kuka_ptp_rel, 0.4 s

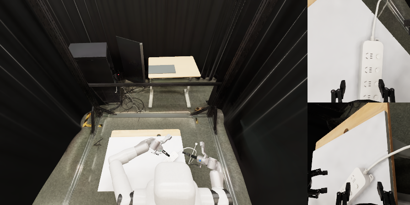R joints -15 17 11 -99 53 60 17, 377 -209 117, 54 62 -58, 1 -69 -73, 57. L joints -61 28 85 -90 -104 56 26, 383 -19 126, 5 -39 -92, -69 -68 25, 70. Camera -49 76 1352, 66 0 -75, -2 -100 -2

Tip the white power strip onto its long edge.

R: PTP_REL {A1 0.61, A2 1.86, A3 -1.30, A4 1.34, A5 3.15, A6 -1.00, A7 -0.54}
R: GRIP(56.0)
L: PTP_REL {A1 -0.85, A2 -1.10, A3 5.80, A4 -1.18, A5 7.57, A6 -4.07, A7 -3.90}
